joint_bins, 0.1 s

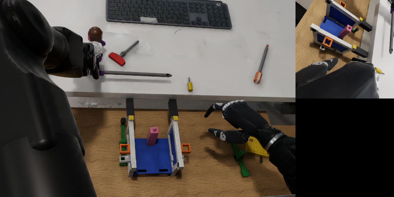R joints -15 -22 20 -9 -40 6 20, 424 -66 41, 15 68 -72, 83 31 47, 29, tips -22 91 167, -23 139 175, -27 102 120, -46 104 116, -64 103 111. L joints -91 33 -134 20 -62 16 22, 558 219 45, 1 -24 -97, 100 9 -1, 16, tips -5 95 163, -4 134 173, 7 99 121, 26 105 118, 44 109 116. Camera 8 192 713, 57 -13 -81, -2 -99 14

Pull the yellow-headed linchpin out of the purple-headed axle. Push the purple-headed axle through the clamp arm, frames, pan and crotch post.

130 130 125 129 137 131 132 93 128 128 128 128 128 128 128 128 128 128 128 128 128 128 128 128 128 128 128 128 128 128 0 128 128 128 128 128 128 128 128 128 128 128 128 128 128 128
